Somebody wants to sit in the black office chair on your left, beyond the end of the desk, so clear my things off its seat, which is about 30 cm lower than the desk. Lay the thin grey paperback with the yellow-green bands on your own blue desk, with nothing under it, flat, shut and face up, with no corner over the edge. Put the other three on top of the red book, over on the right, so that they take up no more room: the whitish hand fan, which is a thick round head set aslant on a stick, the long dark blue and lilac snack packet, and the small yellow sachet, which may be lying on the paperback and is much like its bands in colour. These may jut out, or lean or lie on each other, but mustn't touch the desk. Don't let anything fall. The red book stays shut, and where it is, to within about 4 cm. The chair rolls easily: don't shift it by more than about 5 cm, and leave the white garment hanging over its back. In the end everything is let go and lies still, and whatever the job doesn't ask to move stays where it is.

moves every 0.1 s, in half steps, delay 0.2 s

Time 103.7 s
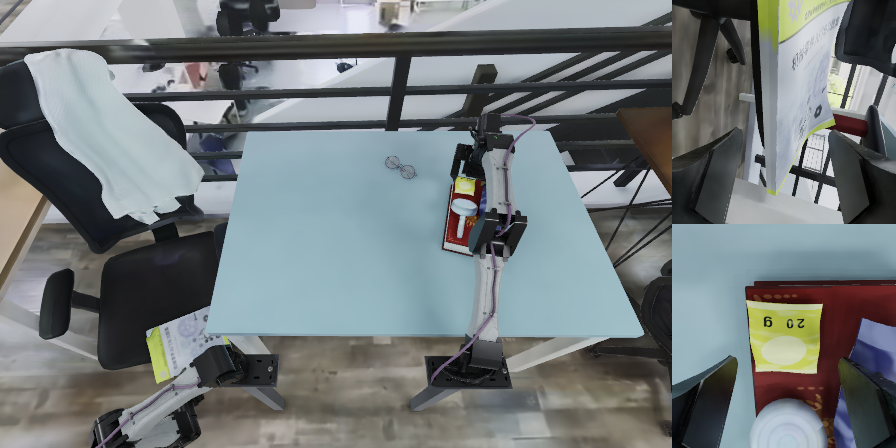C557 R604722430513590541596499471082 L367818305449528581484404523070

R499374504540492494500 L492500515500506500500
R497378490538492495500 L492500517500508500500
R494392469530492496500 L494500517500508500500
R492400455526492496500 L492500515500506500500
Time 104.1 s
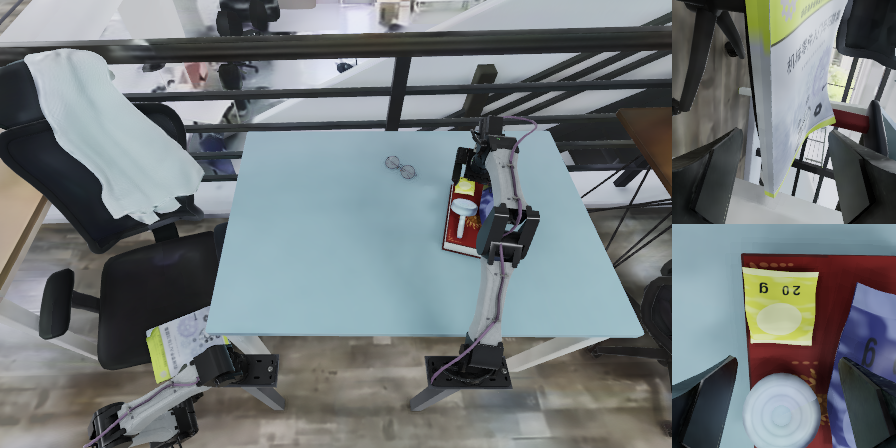C557 R603714425513588546597499474082 L367818309453528584485404524070

R494420473522492497500 L495500511
R493426465518494497500 L493500509500504500500
R492434455514494500500 L495500509
R491440439510494501500 L495500511500504500500
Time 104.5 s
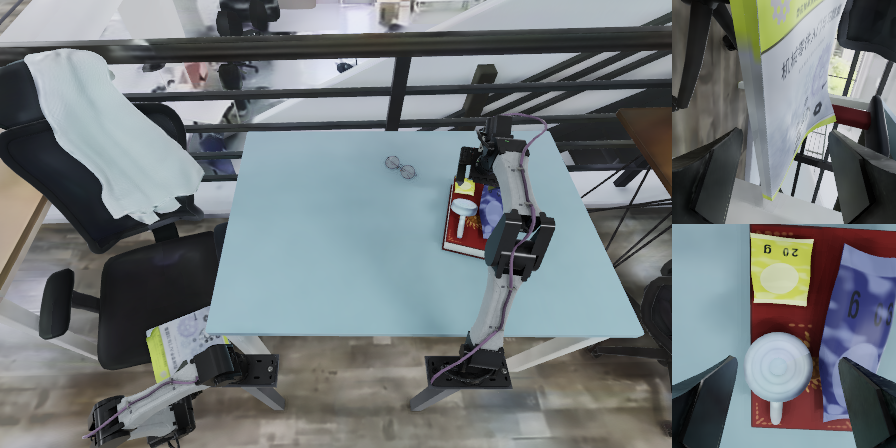C557 R602705418513585550597499478082 L366818311456528586486404524070

R490432431510494501500 L495500511500504500500
R489428425510494501500 L495500511498504500500
R490432415508494501500 L495502511498504500500
R492450432504494501500 L495502507
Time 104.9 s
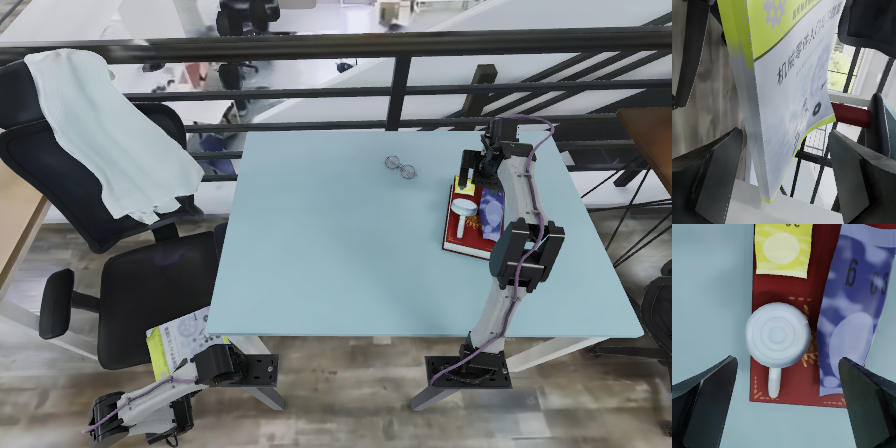C557 R600700408511585551598499481082 L366818313459528587486404524070

R492454426 L495502505498504500500
R489460421500494502500 L495502507
R486460401496494503500 L495502509498504500500
R488458419 L497502508
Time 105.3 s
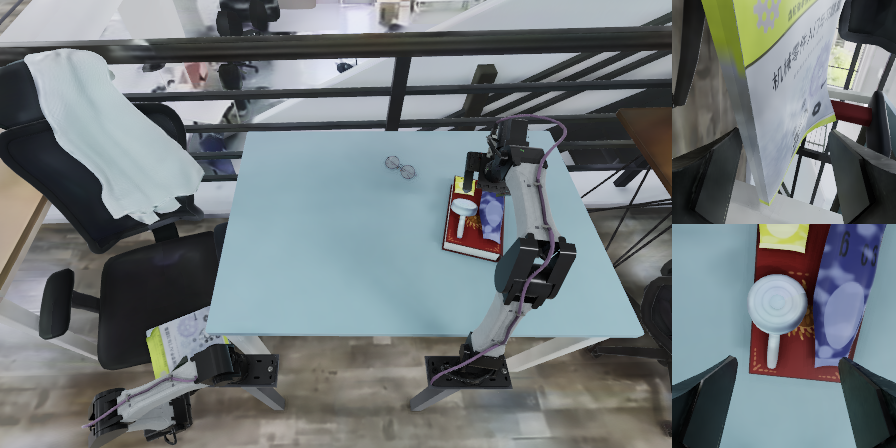C557 R599694400510585552599499483082 L365818315460528588487404525070

R488456417500496502500 L495502507498504500500
R487462411498494502500 L495502507
R486464399494494503500 L493502507498504502500
R488468415496494503500 L495502505
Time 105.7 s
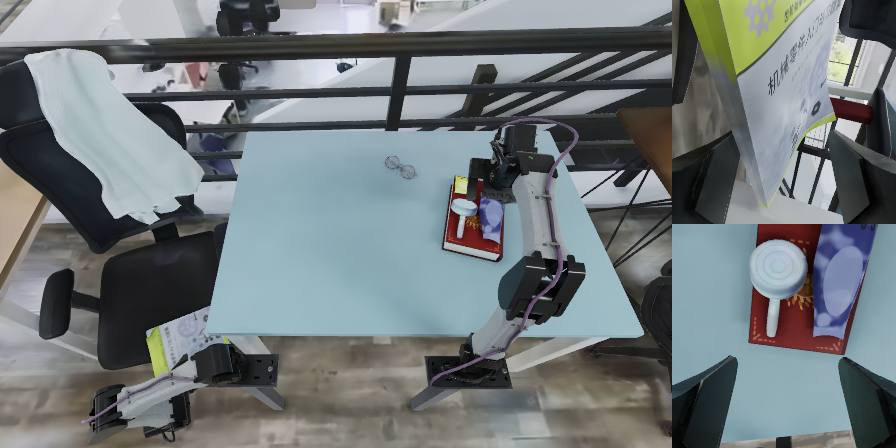C557 R597688388508586551599499486082 L365818317463528589487404525070

R486466415496494503500 L495502505
R486472413494494503500 L495502505498502500500
R485476409494496503500 L495502507
R488476415494496503500 L497502507498504500500
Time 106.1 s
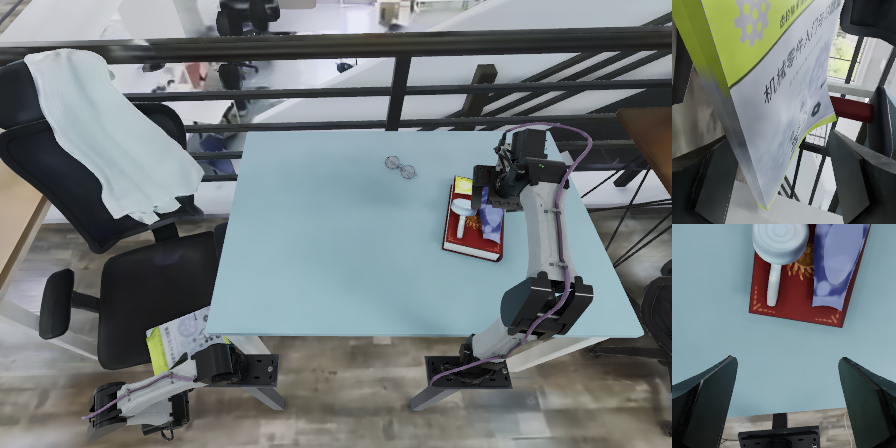C557 R595683378506586550599499489082 L365818318464528589488404525070

R490482433 L494502503
R492486443 L494502503
R491490451 L496502501
R491486451500498502500 L496502503
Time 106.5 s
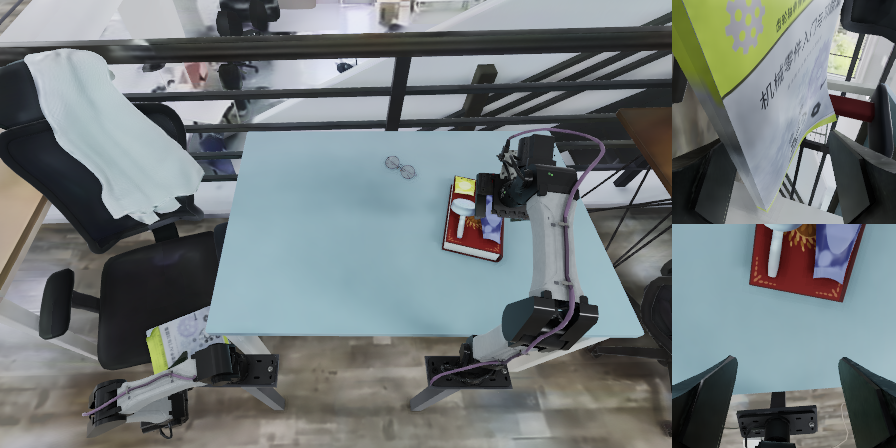C557 R594680369505588548599499490082 L365818319466528590488404525070

R492486455 L496502503
R492488457500498502500 L496502503
R494492458 L496502503
R494494460 L498504502498502500500
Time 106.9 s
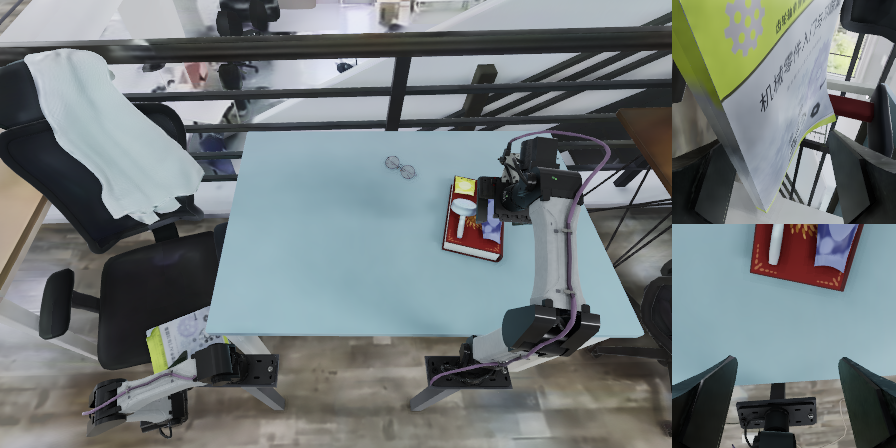C557 R593678365505588548600499491082 L364818319466528590488404525070

R494492460498498502500 L498504502
R493492467 L498504502
R494494471
R495492477
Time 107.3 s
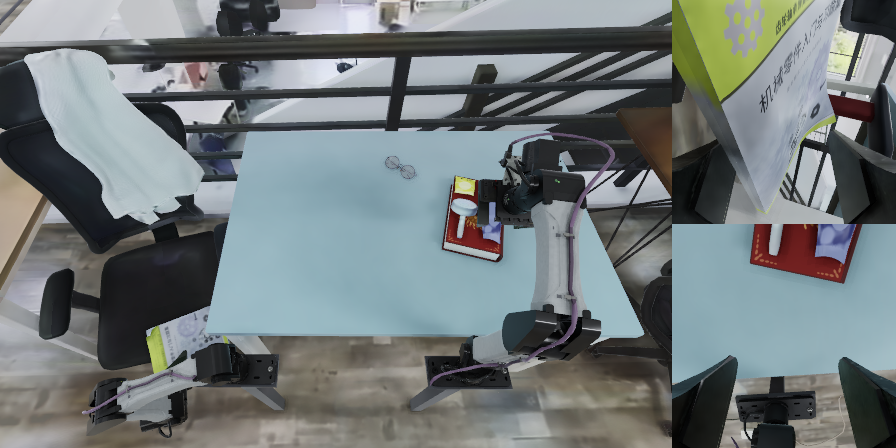C557 R593677363505588546600499492082 L364818319466527590488404525070

R495492480
R495492482
R495490482
R498492484
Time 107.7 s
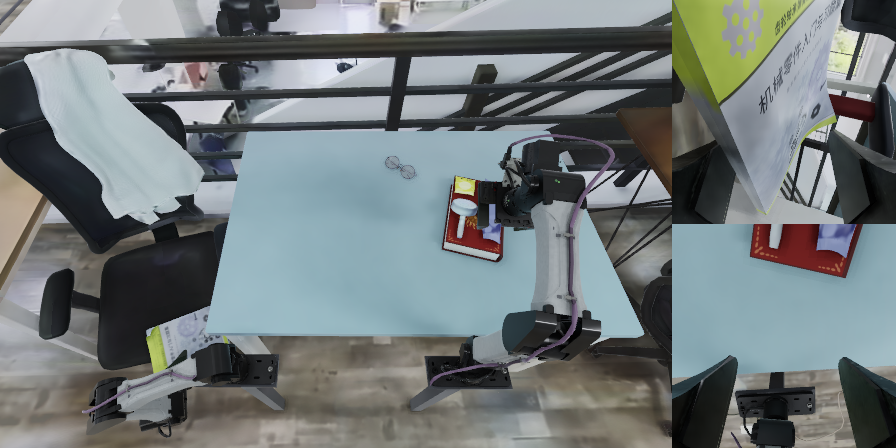C557 R593677362504589545600499492082 L364818320467528590489404525070

R498498488
R499506494
R500508500
R500506502
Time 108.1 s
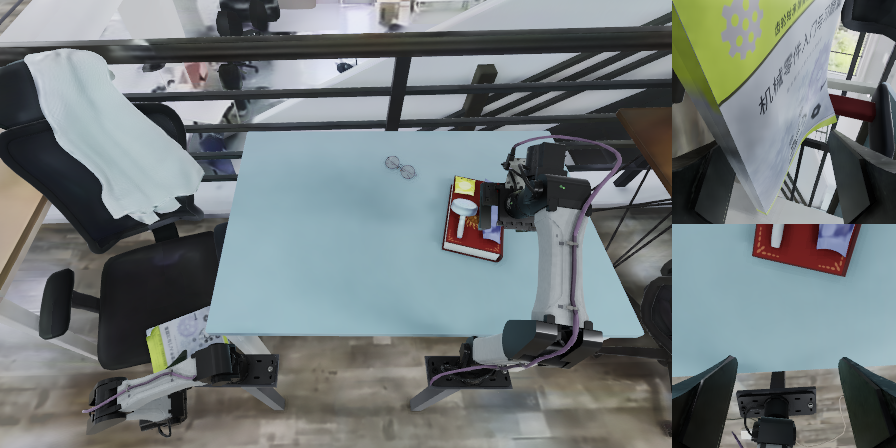C557 R592676360504588547600500492082 L364818320467528590489404525070

hold
hold
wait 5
L500498500500500500460
L500498500500500500460
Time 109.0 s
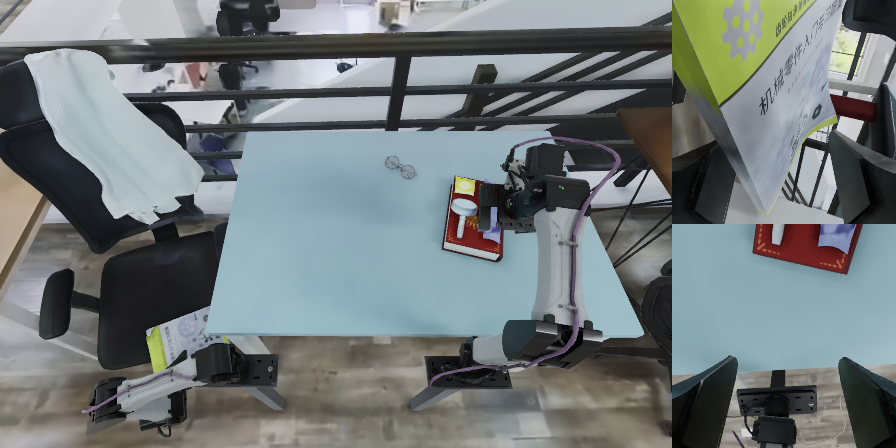C557 R592676359503588547600500492082 L364818320467528590489404526070

L500492500502500500460
L500490502504500499468
L500490500502500502471
L496494499500500502472
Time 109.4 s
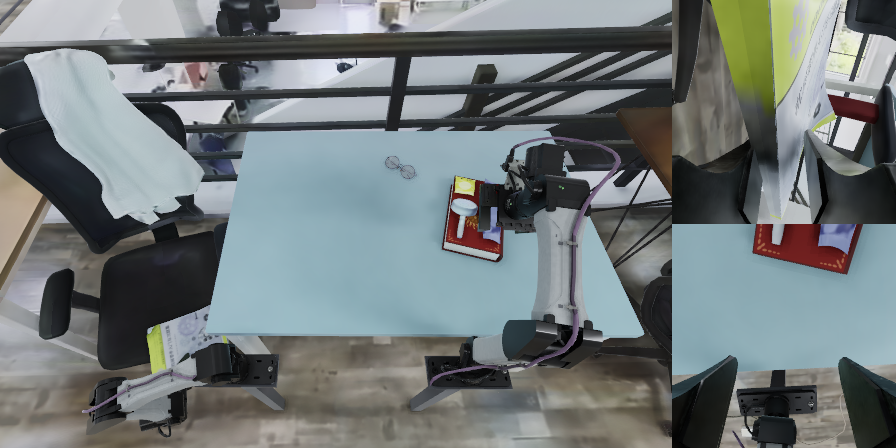C557 R592676359503588547600500492082 L364818320467528590488404526029

L495494497498500502473
L493492497498500502473
L495468497
L493444497
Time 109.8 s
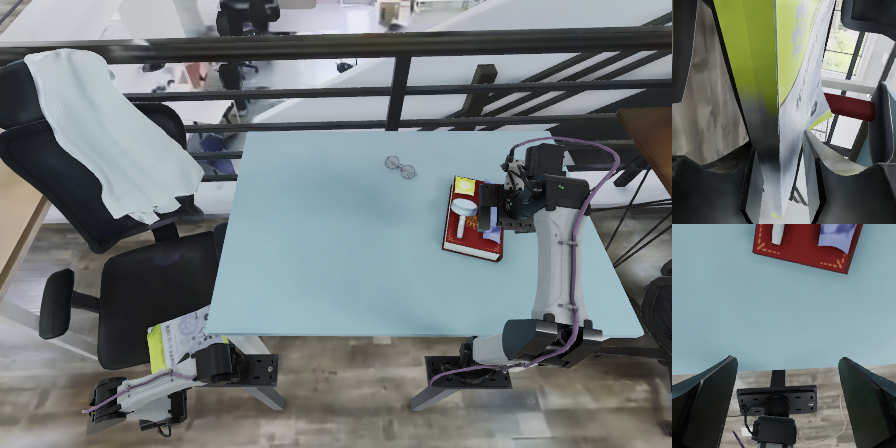C557 R592676359503588547600500492082 L364818320467527590489404525028

L493414497
L485398496497500505475
L475384497495500507479
L468372503497500507481
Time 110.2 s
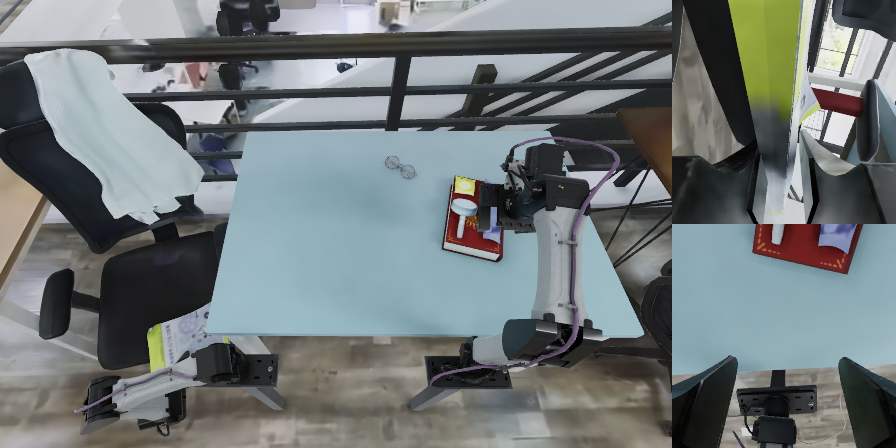C557 R592676360503588547600500492082 L366810320468527591486404524021

L461348510503500510482
L452324519512502512482
L458358516518500512490
L456354518520500509490
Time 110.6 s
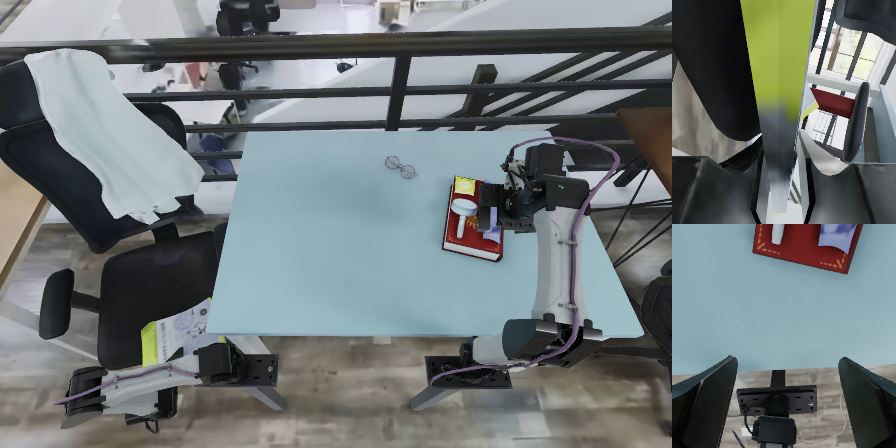C557 R592676360503588547600500492082 L365796320468537587484407534019

L460346520519500507490
L465318525519502505490
L467346523521504509490
L467346521521504507490
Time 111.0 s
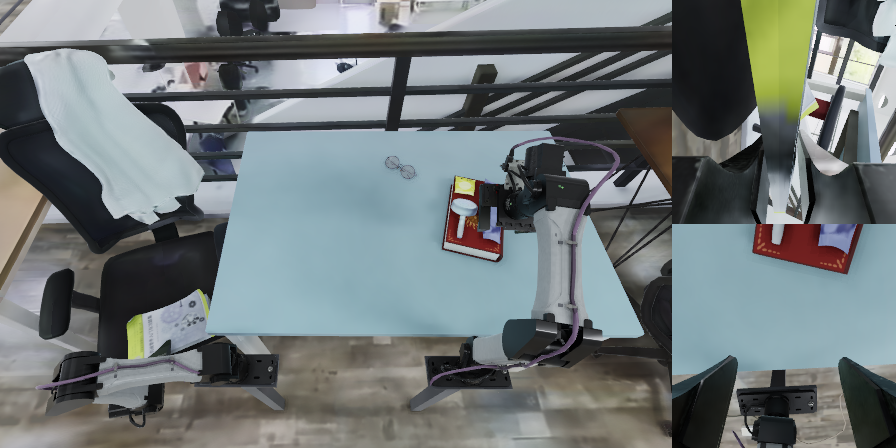C557 R592676360503588547600500492082 L361777323466538586485407535019

L477344523520504501490
L482320529520506499490
L484350527521508503490
L490350532521508503490
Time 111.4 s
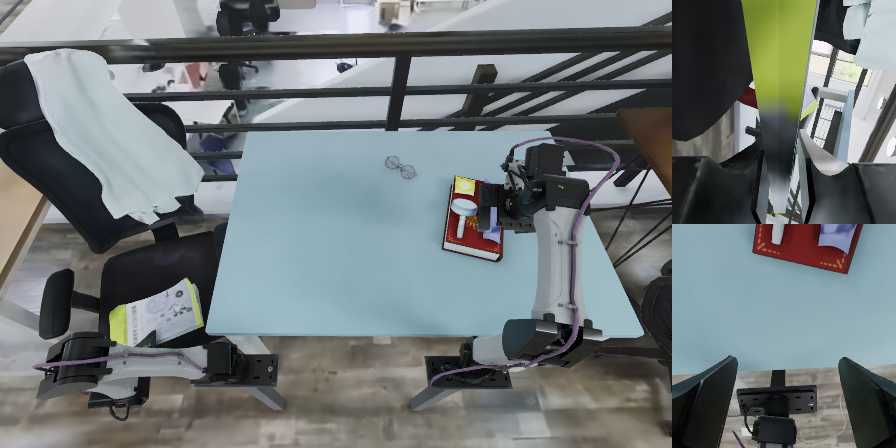C557 R592676360503588547600500492082 L356759325465537586486407534019

L507350535520508495490
L527332551520510495490
L520356544518510501490
L531360546518510501490
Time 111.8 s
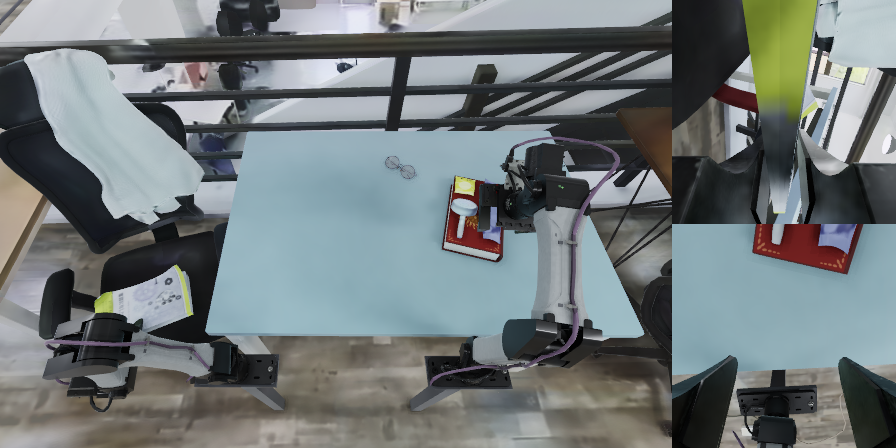C557 R592676360503588547600500492082 L354745328466536587486407534019

L556380555518512497490
L581374569516514498490
L589384574517518504490
L580402565517516506490
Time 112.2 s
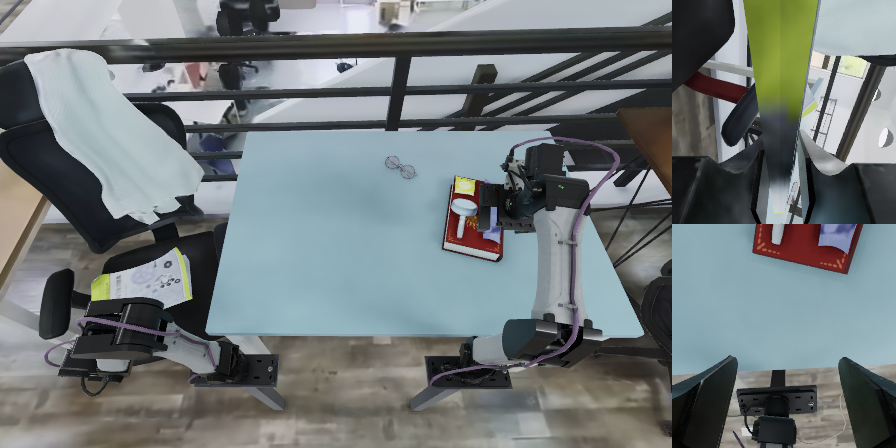C557 R592676360503588547600500492082 L362728337470536588487407533019

L570424553515512504490
L544440536513506504490
L544444536513506508490
L548444542514508512490
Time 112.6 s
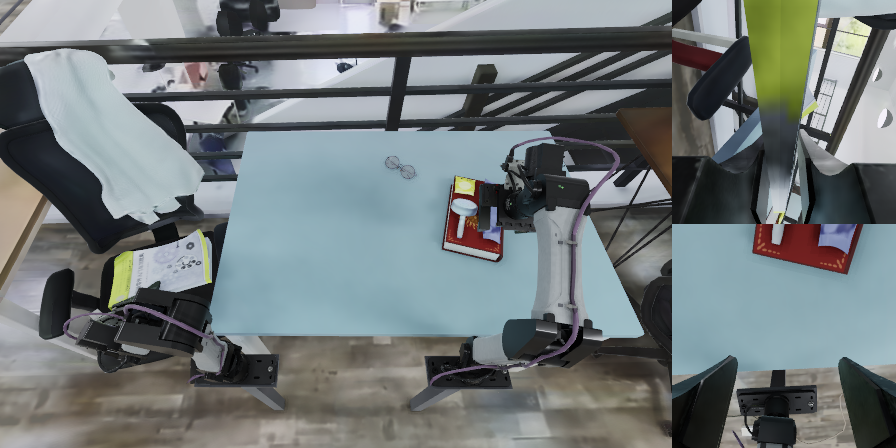C557 R592676360503588547600500492082 L376721346478535591486407533019

L562444550514510514490
L542438542517510520490
L536434543519506522490
L535434546521506523490
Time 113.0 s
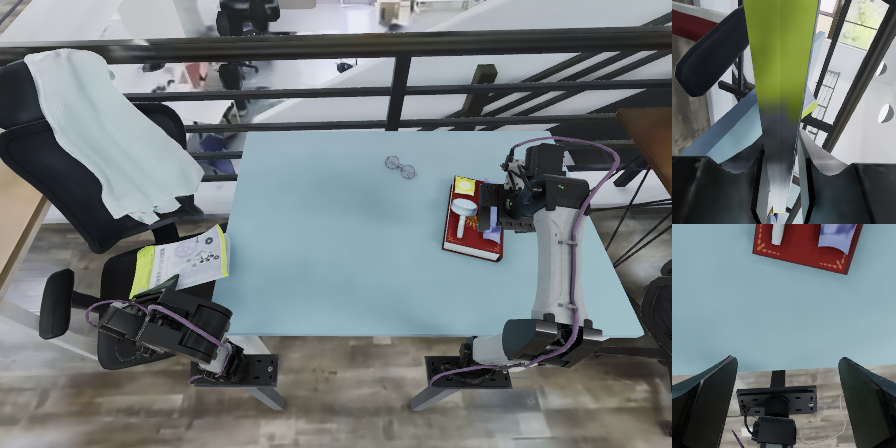C557 R592676360503588547600500492082 L389722352486539591483408536019

L546434554522506525490
L533430546523506523490
L529428548526504525490
L528424553528502524490
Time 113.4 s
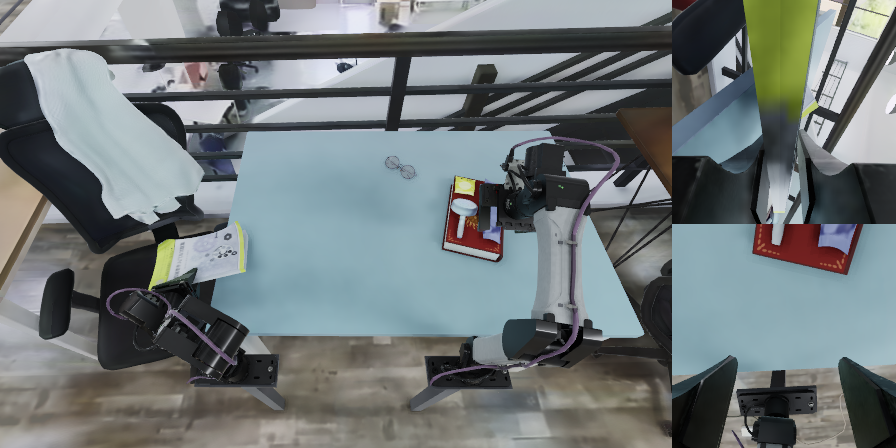C557 R592676360503588547600500492082 L398724356490541591484409539019

L539424561528502526490
L527426549529502522490
L525426549529498520490
L528428555531496518490
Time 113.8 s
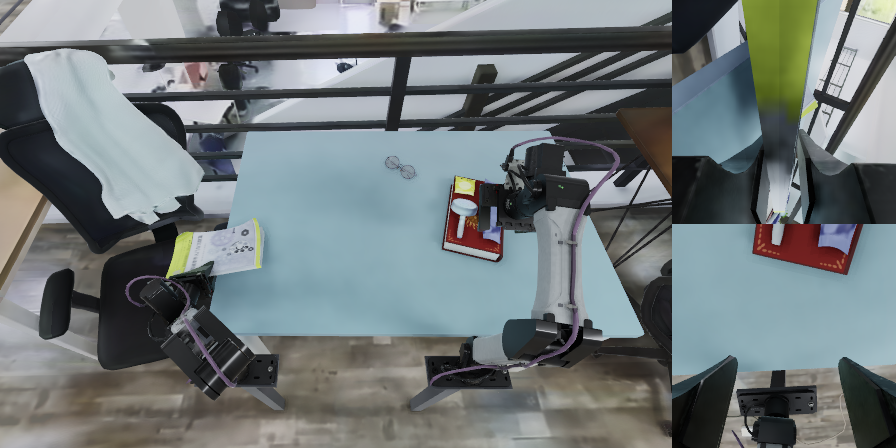C557 R592676360503588547600500492082 L408724361495542591488410541019

L537428561531498518490
L547428562530500514490
L545428564532496510490
L544430567532496510490
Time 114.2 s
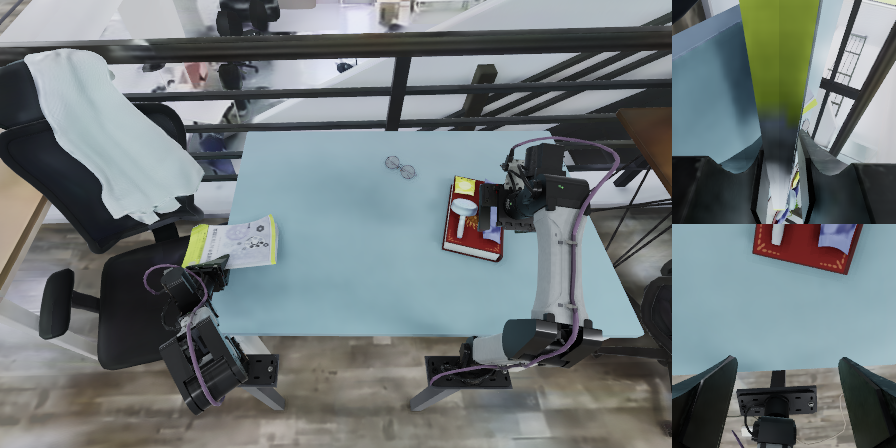C557 R592676360503588547600500492082 L418724367499542591494410542019

L544430570534494509490
L543428573533494507490
L547428574531494506490
L527426565531492506490
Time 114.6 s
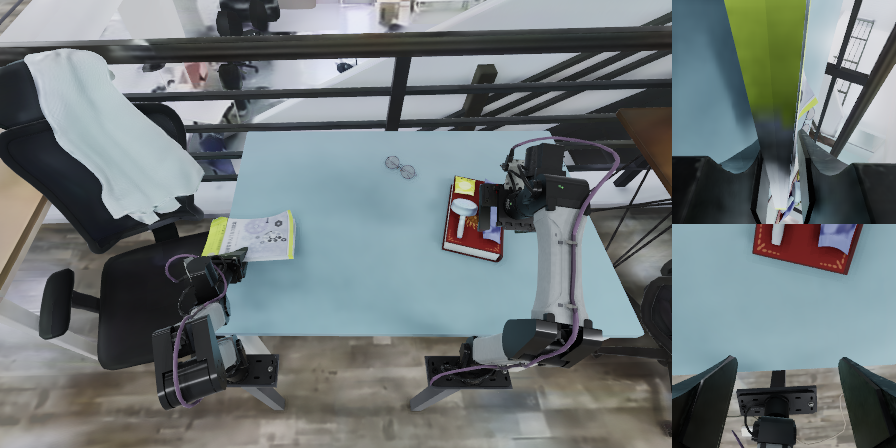C557 R592676360503588547600500492082 L432724373504542591498409542020

L529434565531492504490
L534442568531492504490
L542446571531494504490
L537458563529494504490
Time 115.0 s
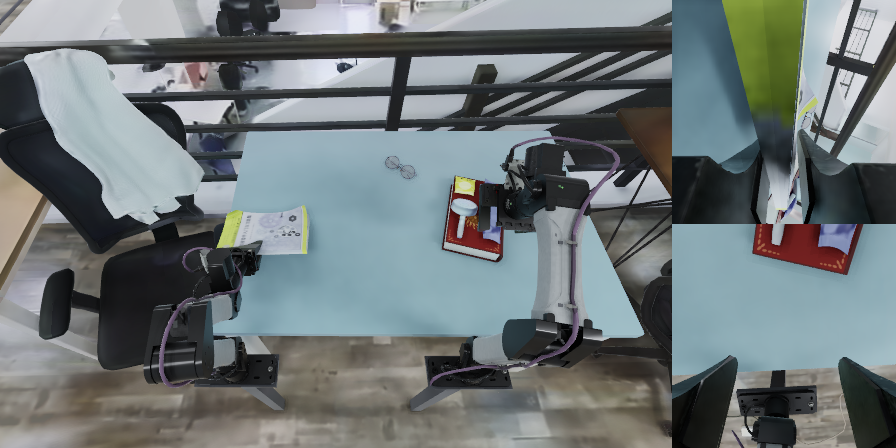C557 R592676360503588547600500492082 L441724379507541591500409541020

L525468551527492504490
L516474544527490502490
L510476539523490503490
L501472532521490503490
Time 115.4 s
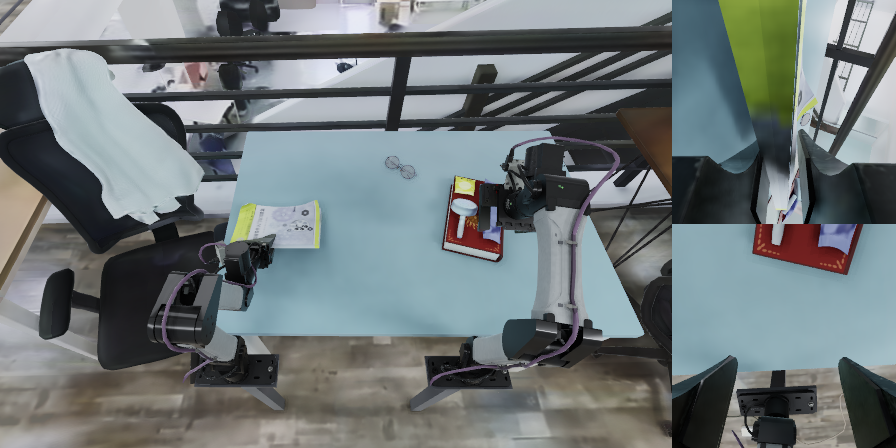C557 R592676360503588547600500492082 L449726385509537592501407537020

L496476527519490503490
L495480525517490504490
L495484525515492504490
L495486523513492504490
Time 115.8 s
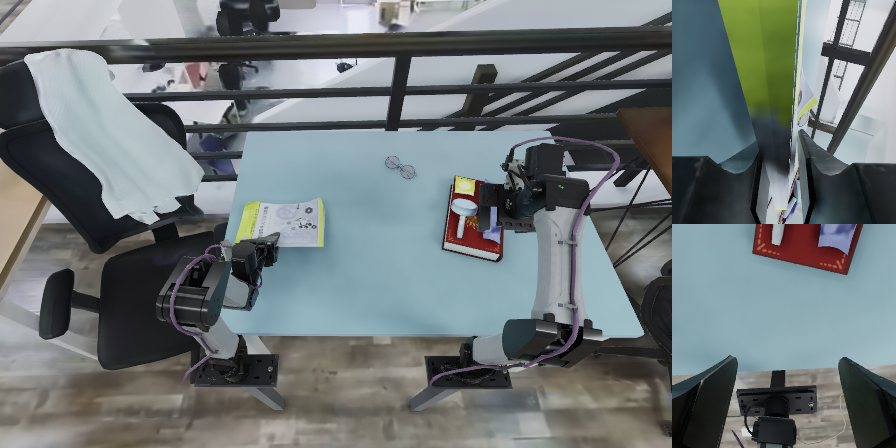C557 R592676360503588547600500492082 L451727387509535593500406535020

L495490521512492502490
L497494519510492503490
L496494517510492503490
L494492515508492503490
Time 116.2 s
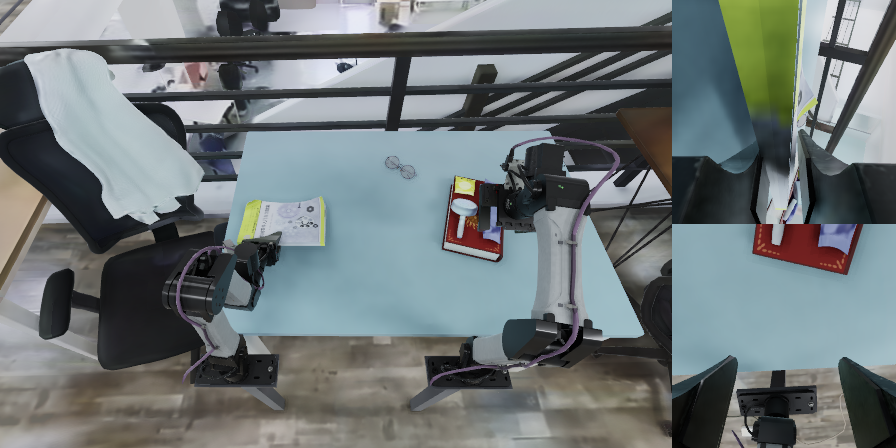C557 R592676360503588547600500492082 L452728388509532594500405532020

L492492513507492503490
L492490513507492503490
L492490511505492503490
L490490512505492503490
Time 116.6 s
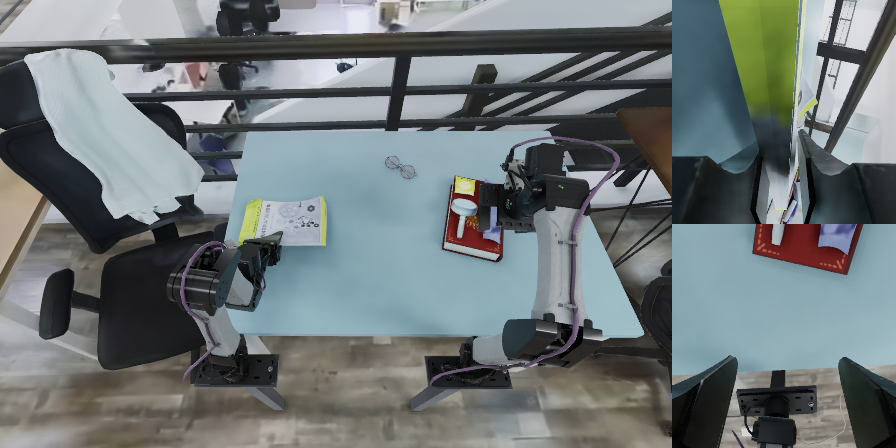C557 R592676360503588547600500492082 L452729389509531595500405531020

L490490512505492503490
L490490512505492503490
L490490512505492503490
L489492510505494503490
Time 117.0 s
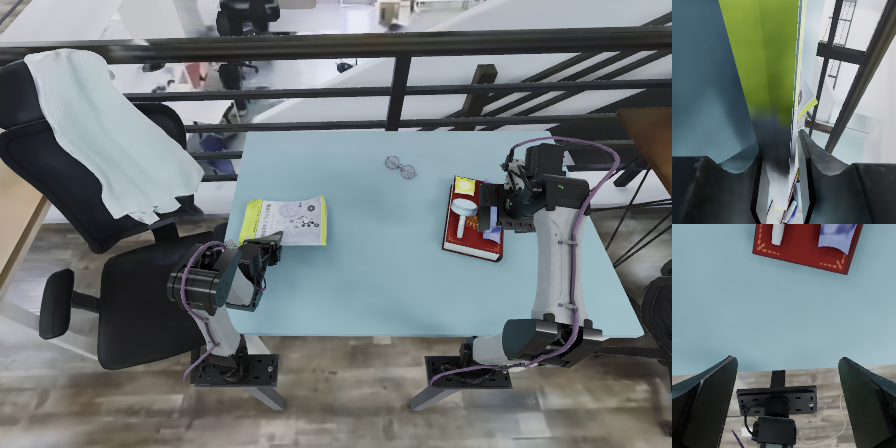C557 R592676360503588547600500492082 L453729389508531595500405531020

L489492508504494501490
L491492505504494501490
L492492503504496501490
L492492503
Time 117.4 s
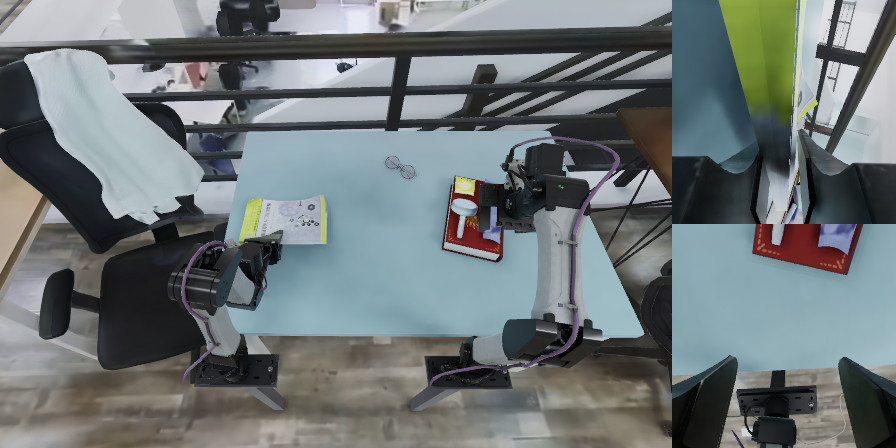C557 R592676360503588547600500492082 L453729389507531595501405531020

L494492503
L494492503
L494492503
L494492503
L496494503
L496494501
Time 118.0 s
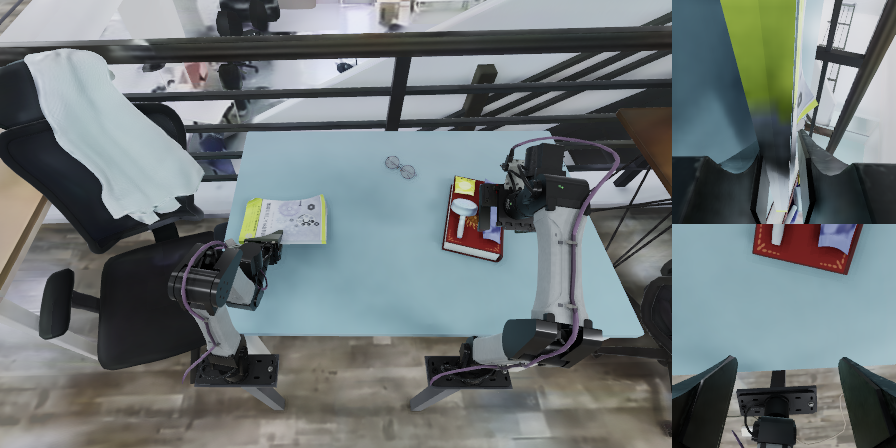C557 R592676360503588547600500492082 L453728390506531595501405531020

L498494500
L498496500
L498496500
L500496500
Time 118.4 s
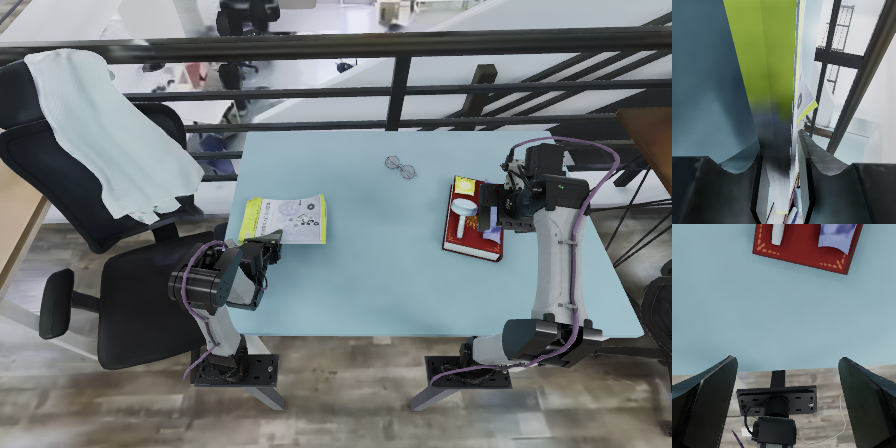C557 R592676360503588547600500492082 L452728390506530595501405530020

hold
L502496500
hold
L502502498494500499490
L502506498486502500490
L501516496470500500514
L503526493456500502507
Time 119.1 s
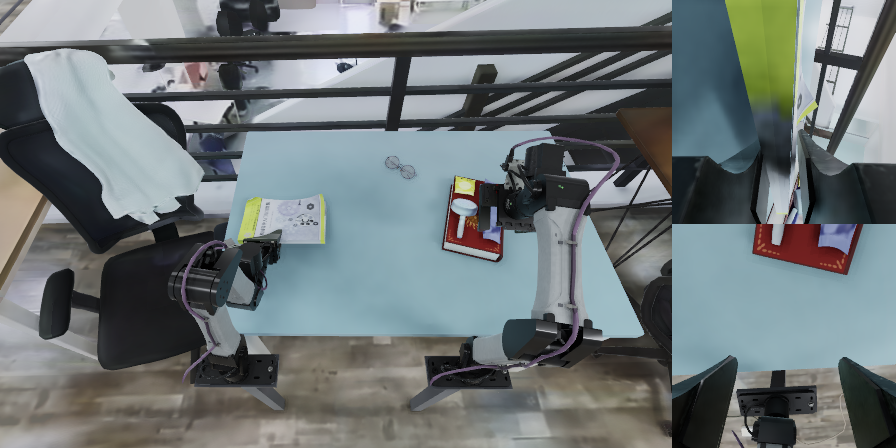C557 R592676360503588547600500492082 L452728390505530595501405530020

L502538488444502502522
L510538482441504498513
L513530464451506495515
L518522441461506493506
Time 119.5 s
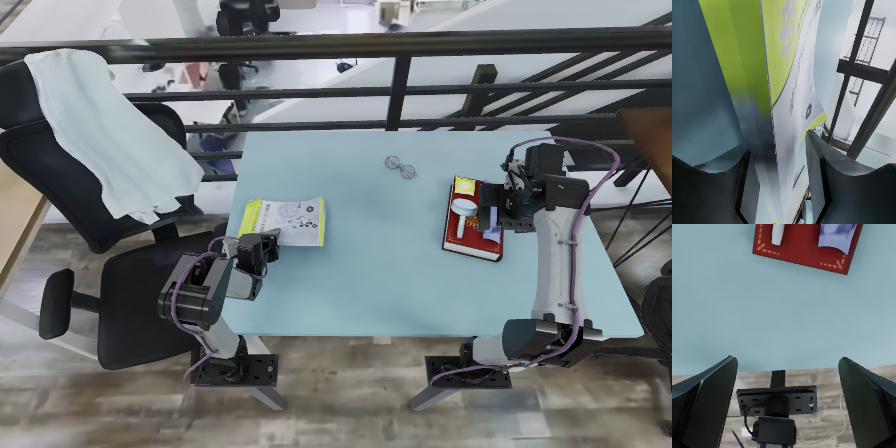C557 R592676360503588547600500492082 L450731391501546589504411546037

L519510423475506491500
L520500416484506488500
L522496412490504487500
L522494416494504487500
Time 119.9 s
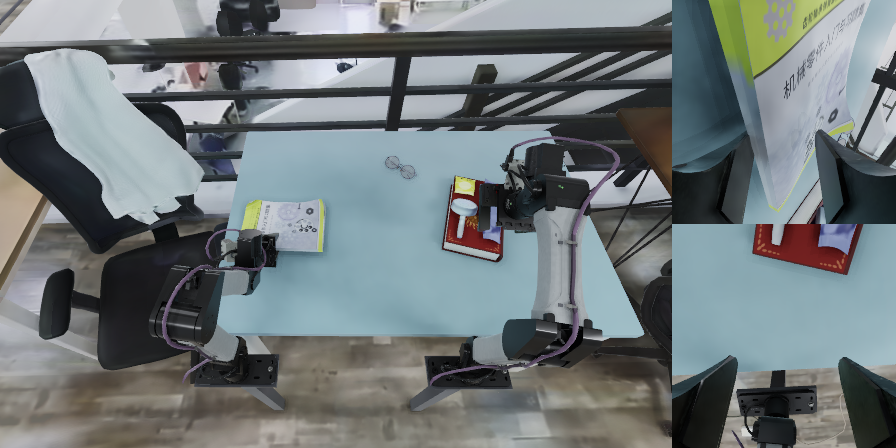C557 R592676360503588547600500492082 L448734383499561579506421561048

L524482426490504487500
L521480432484504488500
L520458441482504490500
L520444443480504491500
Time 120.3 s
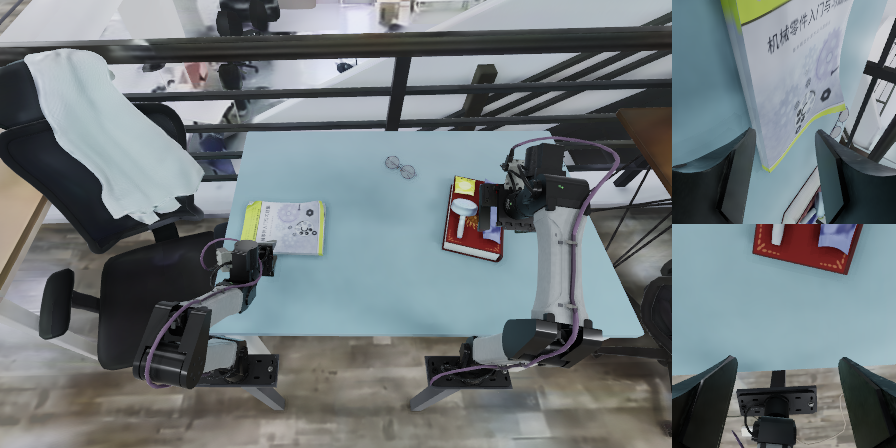C557 R592676360503588547600500492082 L448728376500556583505418556048

L521432449480504491500
L519434451480504489500
L517474451476504489500
L518508455475504491500
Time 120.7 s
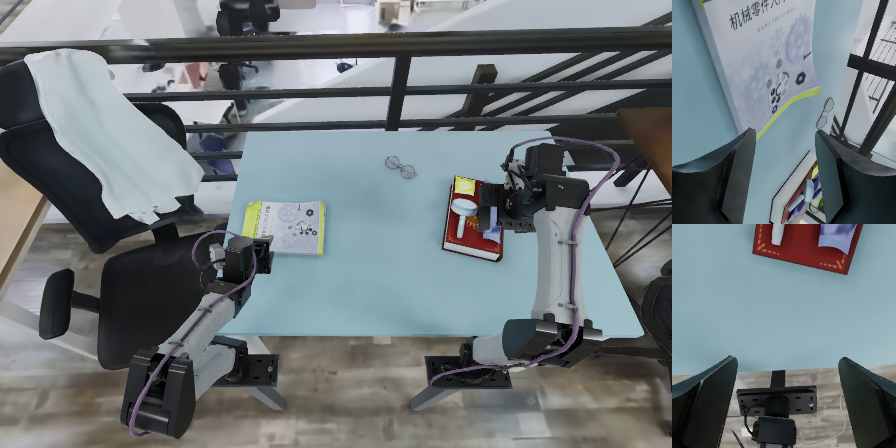C557 R592676360503588547600500492082 L449714372500554584505416554048

L519526461477504491500
L520520469480504489500
L521508477486504488500
L521504479488504488500
